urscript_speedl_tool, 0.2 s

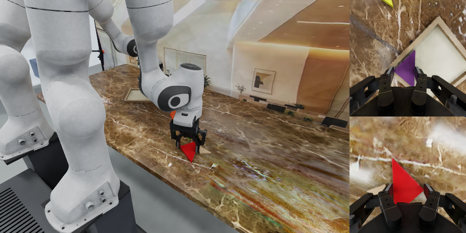R 51 558 641, 0 100 0, -95 0 32, 64. L -151 545 1160, 0 100 0, -74 0 -67, 43. Camera 578, 0 54 84, 100 0 0

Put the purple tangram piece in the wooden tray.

speedl(in_tool([0.001, 0.003, 0.000, 0.00, 0.00, 0.00]), a=5) # right
rq_move(183) # right
speedl(in_tool([0.000, -0.010, 0.000, 0.00, 0.00, 0.00]), a=5) # left
rq_move(245) # left
